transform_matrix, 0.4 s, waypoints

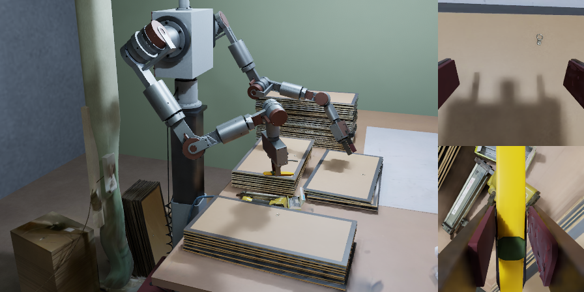R 437 -134 204, 8 24 -97, 56 -82 -16, 23. L 734 382 137, 53 -27 -80, -24 -96 16, 83. Base. Camera 683 -1809 925, -26 90 -34, 96 28 0
right matrix: 0.827 0.556 0.077 0.437 0.526 -0.816 0.240 -0.134 0.196 -0.158 -0.968 0.204; gripper: 0.023
left matrix: 0.809 -0.243 0.535 0.734 -0.111 -0.957 -0.267 0.382 0.577 0.156 -0.802 0.137; gripper: 0.083
base: 0.000 0.000 0.000

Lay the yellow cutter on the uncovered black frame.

right matrix: 0.662 0.739 0.127 0.350 0.702 -0.670 0.242 0.066 0.264 -0.071 -0.962 0.151; gripper: 0.000
left matrix: 0.809 -0.242 0.536 0.734 -0.110 -0.958 -0.266 0.382 0.578 0.156 -0.801 0.137; gripper: 0.084
